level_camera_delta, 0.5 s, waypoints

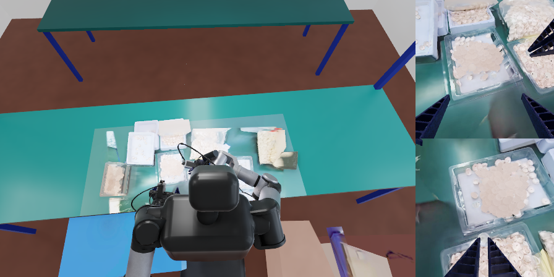R -127 1309 469, -66 75 8, 11 0 99, 13. L -243 1280 374, 10 56 83, 99 1 -13, 103. Camera 1390, -1 88 47, 100 1 0

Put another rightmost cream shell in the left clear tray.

R446533494501499507497
